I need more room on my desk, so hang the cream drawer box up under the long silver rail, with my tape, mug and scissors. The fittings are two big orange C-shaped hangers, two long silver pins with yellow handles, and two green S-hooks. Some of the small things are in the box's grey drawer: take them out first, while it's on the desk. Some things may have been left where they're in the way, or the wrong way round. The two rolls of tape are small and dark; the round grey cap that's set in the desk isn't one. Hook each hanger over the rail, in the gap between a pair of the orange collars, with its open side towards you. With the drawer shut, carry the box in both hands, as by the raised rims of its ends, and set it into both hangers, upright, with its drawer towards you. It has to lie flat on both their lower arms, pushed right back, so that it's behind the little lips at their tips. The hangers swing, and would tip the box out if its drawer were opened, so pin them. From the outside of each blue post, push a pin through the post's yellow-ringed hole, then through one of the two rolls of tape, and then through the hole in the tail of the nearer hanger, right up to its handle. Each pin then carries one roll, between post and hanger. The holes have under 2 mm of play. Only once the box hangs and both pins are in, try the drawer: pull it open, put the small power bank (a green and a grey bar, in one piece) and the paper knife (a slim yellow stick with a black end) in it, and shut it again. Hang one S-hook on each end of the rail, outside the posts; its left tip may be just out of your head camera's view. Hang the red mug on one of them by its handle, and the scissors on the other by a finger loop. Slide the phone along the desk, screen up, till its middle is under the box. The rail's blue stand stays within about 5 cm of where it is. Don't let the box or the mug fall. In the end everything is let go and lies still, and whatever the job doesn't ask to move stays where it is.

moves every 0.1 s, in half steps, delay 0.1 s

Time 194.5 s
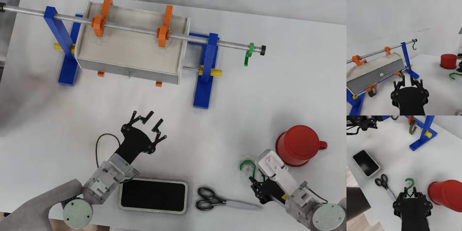C575 R546763284462579548575496566024e623682202 L490742311561503579576524440020e384711228

R376430594497508494490 L529520490537506547500
R377430592497506494490 L531522494537506547500
R388430582499504496490 L535522501537506547500
R415436574498502488490e434488669 L539524503537506547500
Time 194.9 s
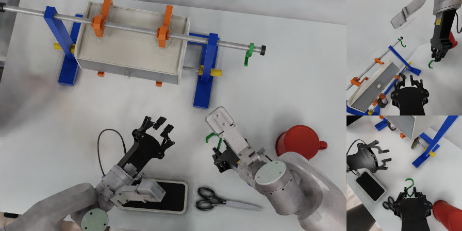C575 R525754299470585545579496561024e605712223 L496746309563504578557565450020e387715229

R434440562501502490490e451468640 L533520506529504536500e527528506
R449448552501502492490e465456610 L529518506522504525500e525524503
R476470532 L513510506512502512500
R496486517 L505504503
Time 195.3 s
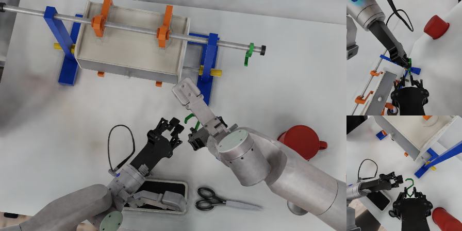C575 R513745308476587543580493560024e597708246 L503750310564504576537585464020e392720230

hold
hold
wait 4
L510500511498504500500
L519502522498506500500
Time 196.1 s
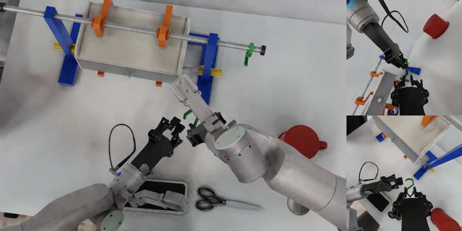C575 R513744309476587544580492560024e596707248 L503751311565504576536586464020e393720231

L520498530
L520498530
L515498522
L508498515
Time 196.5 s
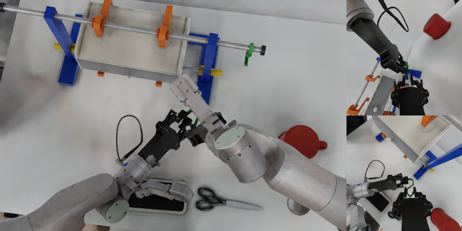C575 R513744309477587544580492560024e596707248 L508751315567505574535586463020e396722234

L506500511
L506500511
L503500508500500498481
L501500504500500498481
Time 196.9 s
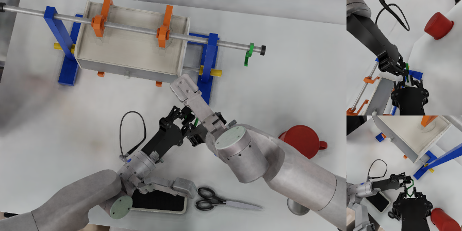C575 R513744309477587544580492560024e596707248 L509751317567505574535586463015e397723235

L498500502500500500491
L498500502500500500495
L498500502500500500495
L496500503500500500495
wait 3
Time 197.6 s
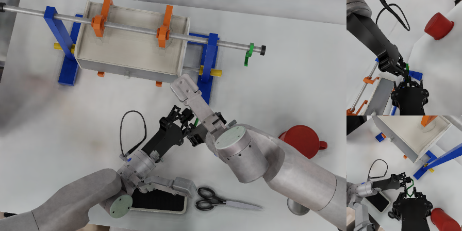C575 R513744309477587543580492560024e596707248 L509751317567504574536586463007e397724235

hold
hold
R500500500502500500514
R500500500502500500509
R500500498500500500507
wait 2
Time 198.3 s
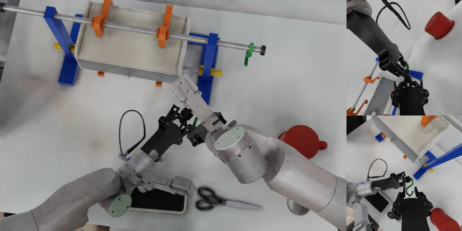C575 R513744309477587544580491559032e597707248 L509751318567504574536586463007e397723235

hold
R501492494
R505482491
R505478493e524458515
R505478493e527450519
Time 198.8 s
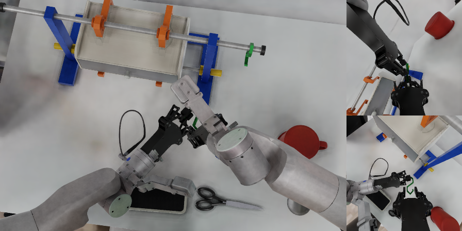C575 R513742308476587543580492560032e598705248 L509751318567504574536586463007e397723235

R511470492 L481494497495496495495
R511466488 L459490496493492491495
R511468488e526446513 L427482500488486484495
R509468489e528438512 L406476503483482478495
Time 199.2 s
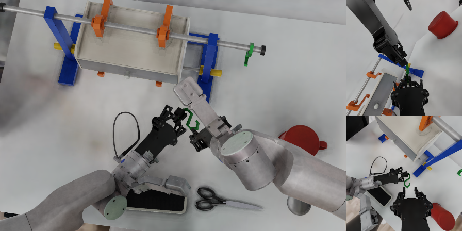C575 R514737305476587543580492560032e602697251 L503750318564504577542582461007e394721233

R510478499 L390472511480480474495
R505490503 L383472516480478472495e452448456
Re509468507 L380470525480478474495e454444462
Re512458511 L381472529478478475495
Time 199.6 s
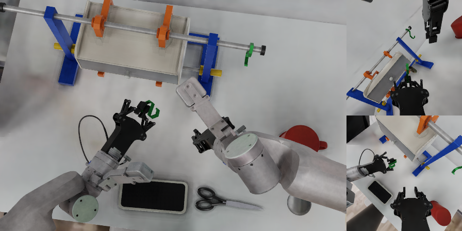C575 R515734304476587544580492560032e605690253 L481744321552505585564564457007e384711226

R505496505 L384468536480478474495
R503496504 L388468540482478474495
Re507468507 L391466545482478474495e467432498
Re507460509 L392468549481480476495e472428504
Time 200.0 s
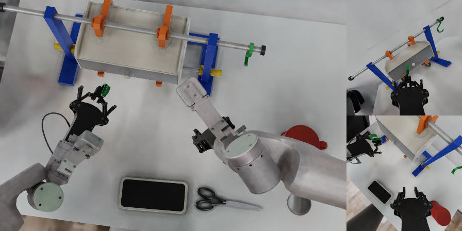C575 R516734304476587544580492560032e606685254 L456738329538510592582542461007e376697225

R503496506 L395468555483480476495
R500496502 L399468558483480476495
Re503474506 L403470560483482478495
Re503470506 L410468563483484482495
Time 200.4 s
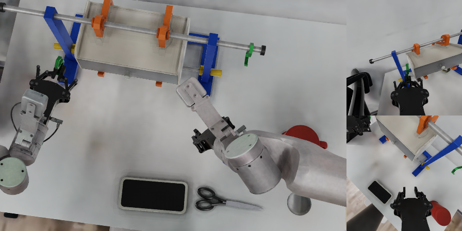C575 R516734304477587544580492559032e607680255 L434732341525518595594517472007e371682227

R503496504 L427478557486486486495e497486494
L432482552490486485495
L451486541492490489495
Re503478504 L464482535497492492495
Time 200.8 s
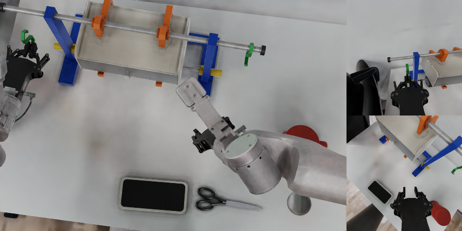C575 R516733304477587544580491560032e607676256 L419729352518525595598503480007e370675230

Re503478504 L485488520
R503498504 L497492508
hold
hold
